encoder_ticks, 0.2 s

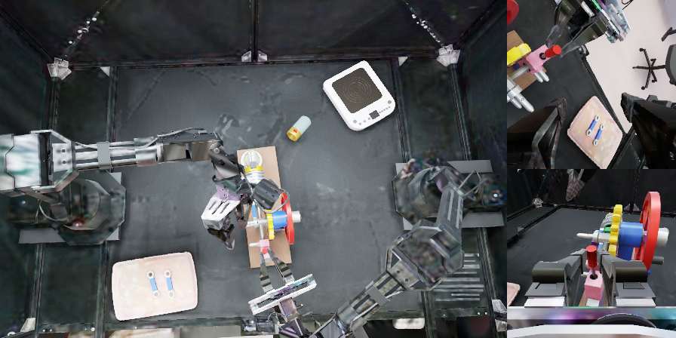R joints 42 42 -18 -70 103 -56, -147 -5 168, 91 35 -22, 35 -94 -5, 11. L joints 8 6 7 -51 78 42, -102 58 241, -74 -16 -65, -65 42 63, 53. Camera -158 24 1053, 23 -1 -97, -4 -100 0
2523,2526,1845,1252,3216,1409,11,2139,2112,2132,1469,2933,2530,53

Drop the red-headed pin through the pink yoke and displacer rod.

2524,2531,1854,1256,3209,1420,0,2139,2112,2132,1469,2933,2530,55
